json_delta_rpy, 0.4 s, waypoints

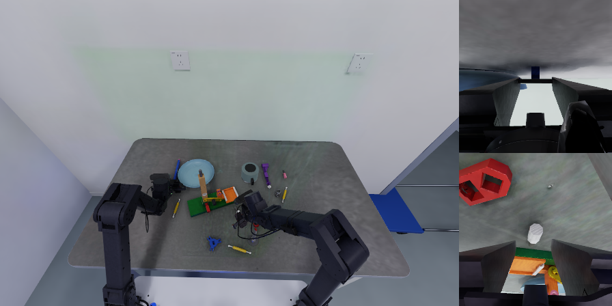R 330 -91 44, 44 34 -83, -60 80 0, 40. L 516 275 23, 88 1 -47, -1 100 0, 40. Camera -75 -39 849, 70 1 -71, 2 -100 0

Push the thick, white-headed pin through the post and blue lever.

{"right": {"position": {"x": 10.8, "y": 8.6, "z": -22.0}, "rotation": {"roll": 0.6, "pitch": 0.2, "yaw": -0.8}}, "left": {"position": {"x": -8.0, "y": 1.0, "z": 30.8}, "rotation": {"roll": 0.3, "pitch": 0.5, "yaw": -0.6}, "grip": 0.00}}
